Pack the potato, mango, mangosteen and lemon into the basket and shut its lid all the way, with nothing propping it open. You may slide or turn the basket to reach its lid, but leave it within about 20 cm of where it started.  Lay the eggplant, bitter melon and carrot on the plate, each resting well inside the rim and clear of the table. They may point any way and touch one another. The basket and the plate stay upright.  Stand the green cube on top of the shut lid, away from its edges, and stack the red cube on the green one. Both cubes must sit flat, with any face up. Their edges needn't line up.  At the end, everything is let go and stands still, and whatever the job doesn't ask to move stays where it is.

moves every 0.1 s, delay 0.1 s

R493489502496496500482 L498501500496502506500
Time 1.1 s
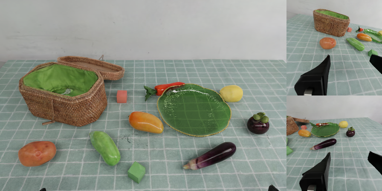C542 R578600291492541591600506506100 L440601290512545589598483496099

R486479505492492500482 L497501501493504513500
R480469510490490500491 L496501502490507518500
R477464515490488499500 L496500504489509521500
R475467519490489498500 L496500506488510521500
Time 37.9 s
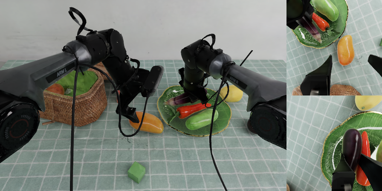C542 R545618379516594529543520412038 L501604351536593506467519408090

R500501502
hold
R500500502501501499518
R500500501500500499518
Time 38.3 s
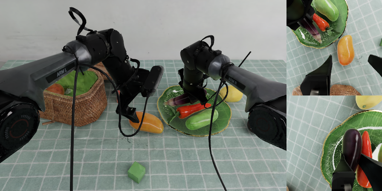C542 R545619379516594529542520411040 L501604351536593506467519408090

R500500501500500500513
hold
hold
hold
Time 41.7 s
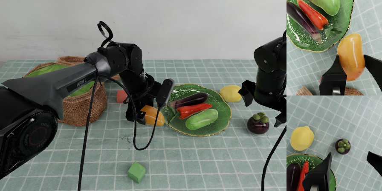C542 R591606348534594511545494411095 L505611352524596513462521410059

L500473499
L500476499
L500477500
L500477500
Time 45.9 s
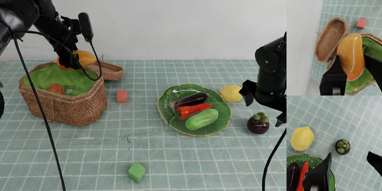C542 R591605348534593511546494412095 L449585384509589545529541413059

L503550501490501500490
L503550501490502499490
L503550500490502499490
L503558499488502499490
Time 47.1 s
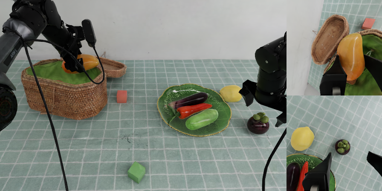C542 R591605348534593511546494412095 L450591390512588547531541414059

L499569482480502502490
L499569482480502502490
L499569481480502502490
L499570480480502503490
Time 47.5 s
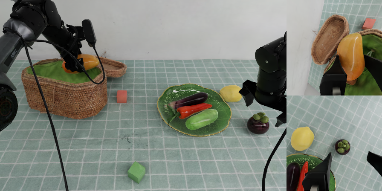C542 R591605348534593511546494412095 L450591390512588547531542414059

L499570480480502503490
L499568480480502503490
L499568480480502503490
L499569480480502502490
L500500500500500500490
hold
L500509498
L500511498
L500511499
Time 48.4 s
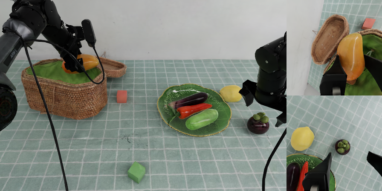C542 R591605348534593511546494412095 L449591390512588547531541414059

L500511499
L498509494
L496506489
L494505485
L493503485
L494502488498496497490
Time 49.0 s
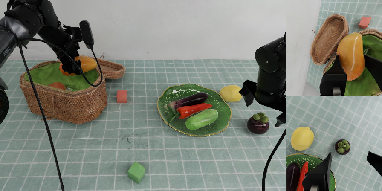C542 R591605348534593511546494412095 L448590386511589545530540413059

L495502492498492494490
L496500494497486491490
L496499495496482489490
L496497495496480488490
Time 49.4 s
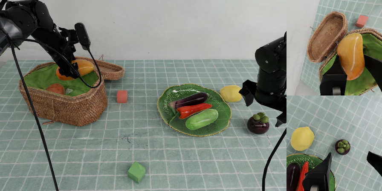C542 R591605348534593511546494412095 L447591383512590542537535414059

L496496494495479487490
L497495494495479487490
L497493494495479487490
L497492494495479487490
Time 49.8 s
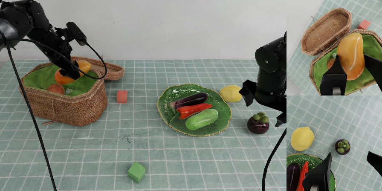C542 R591605348534593511546494412095 L445592381513591539562523425059

L497492493496479487490
L498492494496479487490
L498492494496479487490
L498492495496479487490
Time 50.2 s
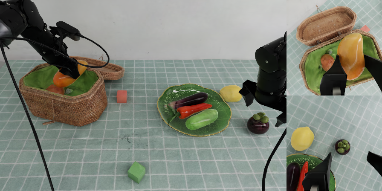C542 R591605348534593511546494412095 L444591378516592537580510441059

L497493494495479487490
L497493494496479487490
L498493494496480488490
L499493495497484490490
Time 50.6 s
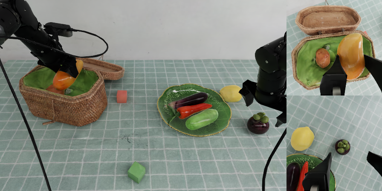C542 R591605348534593511546494412095 L443591376519592535592496461059

L499493498498487492490
L500494499500493495490
L500495499501496497490
L501495500
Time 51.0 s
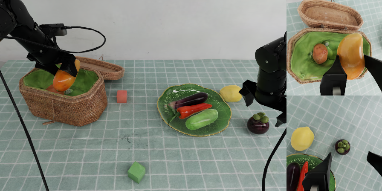C542 R591605348534593511546494412095 L442590375520592534596489474059

L501493502
L500493503
L500493503
L500494503
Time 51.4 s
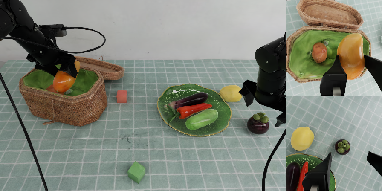C542 R591605348534593511546494412095 L442590374521592534596488475059

L500496503
L500498502
hold
hold
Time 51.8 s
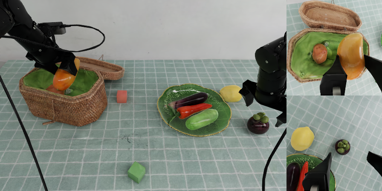C542 R591605348534593511546494412095 L442589375521591535596488475059

L497510503498499501490
L495521505497499501490
L496532505495500501490
L497541504493501501490
L499546501491502500490
L501546499491503500490
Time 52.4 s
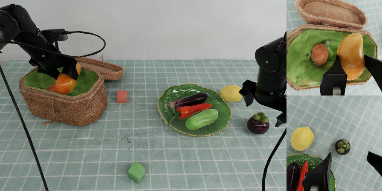C542 R591605348534593511546494412095 L442597376521592532596486476059

L501535498493503500490
L501530498494502500490
L501526499495502500490
L502525499496502500490
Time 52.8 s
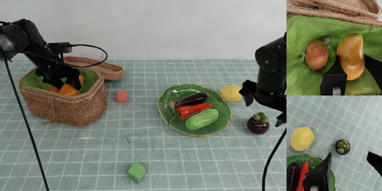C542 R591605348534593511546494412095 L442606376522594526596485476059

L502524499496502500490
L502519498497502500490
L502517498496502500490
L502516498496502500490
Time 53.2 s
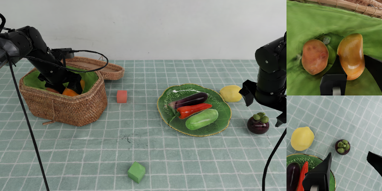C542 R591605348534593511546494412095 L442611376522595523596484476059

L502516498496502500490
L502515498497502500490
L502514498497502500490
L502512498497502500490
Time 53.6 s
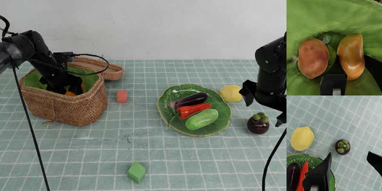C542 R591605348534593511546494412095 L442614376522595521596483476059

L502510498498502500490
L502507498
L502505499
L502506498
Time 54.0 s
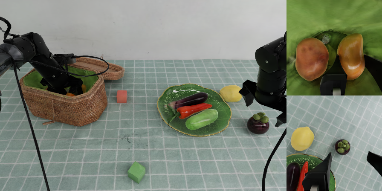C542 R591605348534593511546494412095 L442616376522595520595483476059

L502506498498502500518
L502505499498501500518
L501504499499501500512
L501502498
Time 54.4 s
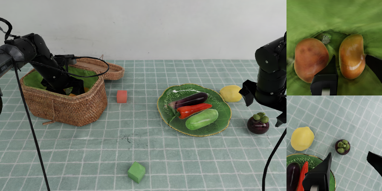C542 R591605348534593511546494412095 L442617376522595520595483475075

hold
hold
hold
hold
hold
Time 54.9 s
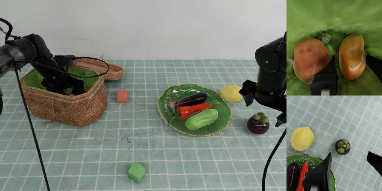C542 R591605348534593511546494412095 L442617376523595519595483475075

hold
hold
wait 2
L499486501502499500500
L498474501504499501500
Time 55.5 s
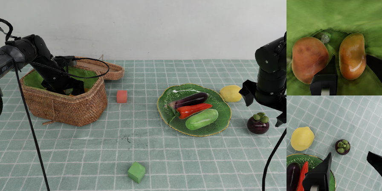C542 R591605348534593511546494412095 L442618375523596519595482475075

L497463501506498501500
L497457501508498501500
L495456501508497501500
L495457500507497502500
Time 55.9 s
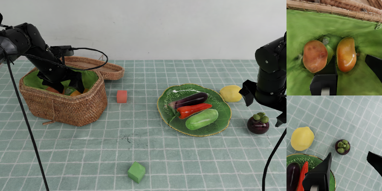C542 R591605348534593511546494412095 L442607376522594526595484474075

L491460501507497502500
L487460503508496502500
L478463506508497502491
L470466508508497502491
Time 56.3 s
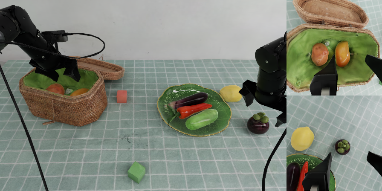C542 R591605348534593511546494412095 L441596376521592532596487475075

L463474509507497502482
L460481510506498502482
L460485511506498503489
L460490512505499503500
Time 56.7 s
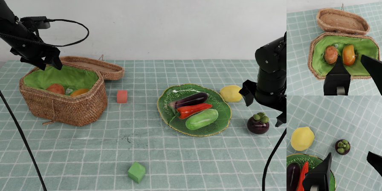C542 R591605348534593511546494412095 L429586379518589541597491477052

L461494512505499505500
L462495511505499505500
L473497508504499504500
L475501507503499503500
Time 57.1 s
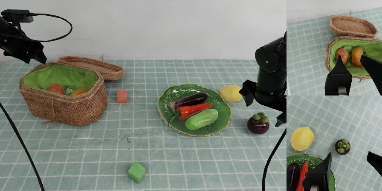C542 R591605348534593511546494412095 L418583383514587547597497478050

L476504507503500503500
L476505508503500503500
L479504508504500502500
L484504509504500501500
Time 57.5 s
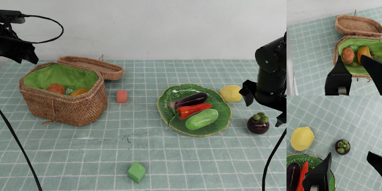C542 R591605348534593511546494412095 L411584384512587548597500477050

L488505508504501500500
L490507507
L490507507502501499500
L490508506501501499500
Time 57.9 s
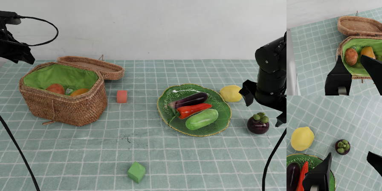C542 R591605348534593511546494412095 L408585385512586550597501476050

L490509506502501499500
L492506504
L494504503
L496503503
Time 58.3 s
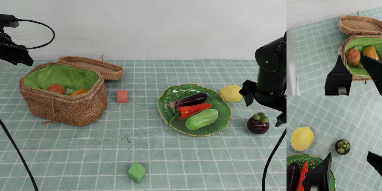C542 R591605348534593511546494412095 L406587386514585551596500474050

L496503503
L496502503
L496502503
L497502503
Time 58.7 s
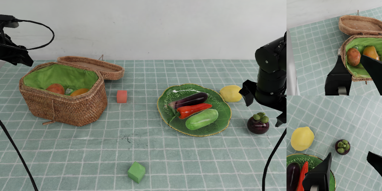C542 R591605348534593511546494412095 L406587386514585551596500474050

L498502502
hold
hold
hold
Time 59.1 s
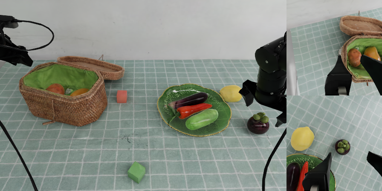C542 R591605348534593511546494412095 L405588387514584552597500474050

hold
R502508502503505498500 L500510500500501500491
R504515505507510496500 L500521500499501500491
R505523506508512496500 L500529500500501500495
R505529507507511496500 L500529501
R504532507504507497500 L500523501
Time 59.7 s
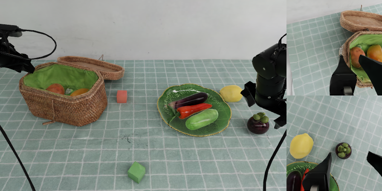C542 R594609349539591514537498407095 L405597386515585550596499474042

R505534506502503498500 L499515501
R504531505 L500504501
R504528503 L500497501
R503518502 L500493501501500500491
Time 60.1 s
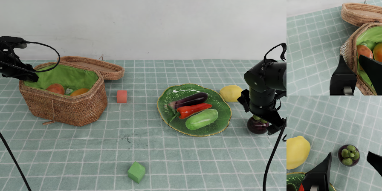C542 R595618351541590516534501406095 L405604386515585550596499473042

R503511500 L500492500501500500491
R502506499 L500492500501500500482
R501505499 L501493500501500500482
R501505498 L501493500501500500483
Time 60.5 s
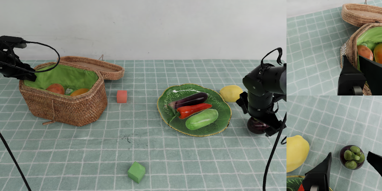C542 R595620351541590516534502406095 L405604387515585551596499474023

R501505498 L502494500501500500487
R501505499 L502494500501501501487
R501503499 L502495500501501501492
L501495500501501501492
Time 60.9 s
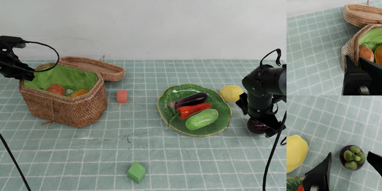C542 R595621351541590516534501406095 L404604386515585551597499474017

R500500500500500500491 L501495500501500500492
R500500500500500500491 L501496500
R500500500500500500482 L501496500
R500500500500500500482 L501497501
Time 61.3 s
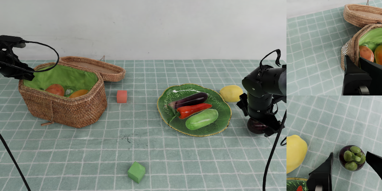C542 R595622351541590515534501406087 L404603386515585551596499474017

R500500500500500500482 L501498501
R500500500500500500482 L501498501
R500500500500500500482 L501498501
R500500500500500500482 L501498501
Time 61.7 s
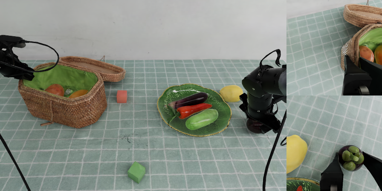C542 R595622351541590515534501406061 L404603386514585551596500473017

R500500500500500500482
R500500500500500500491
R500500500500500500491
R500500500500500500491 L502496490500495500490
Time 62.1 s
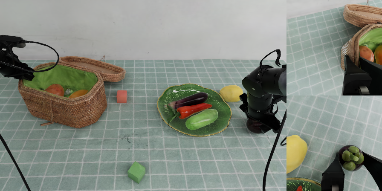C542 R595622351541590515534501406059 L404603386514585551596500473017

L503493480500491500490
L504494471501487500490
L503496468501485501490
R500490500 L503498467502484501490
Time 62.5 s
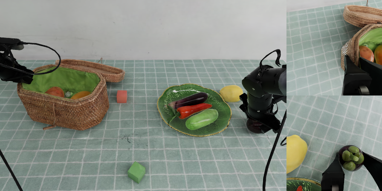C542 R595622351541590515534501406059 L406602380511586550598499480017

R500479500 L503500466502484501490
R500468500 L504500466503484501490
R500460500 L504500467502485501490
R499457500 L505500468502486501490
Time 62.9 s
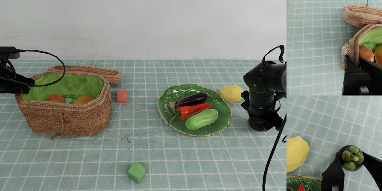C542 R596619351542590515533500406059 L409601366503586551600499496017

R499458499 L506500468503487502490
R499461499 L507500468503489502490
R499464499 L507500468503490502490
R499475499 L508499469503491502490
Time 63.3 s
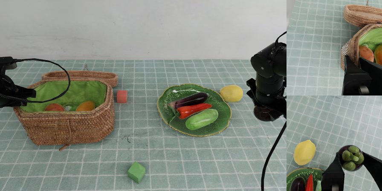C542 R596607351542589515533500406059 L413601353495586551599500511017

R498484499 L508499470503492502490
R498490499 L509499470503493502490
R498492499 L509499472503495502490
R498492500 L506499483503497502490
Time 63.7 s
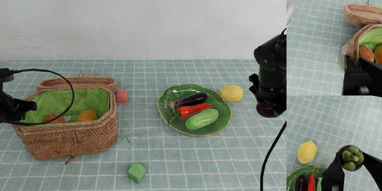C542 R596603351542589515533500406059 L418601339489586549598501521017

R498492500 L505499488503499502490
R498493500 L504499490503499502490
R499496500 L504499490504500502490
L504499492504500502490
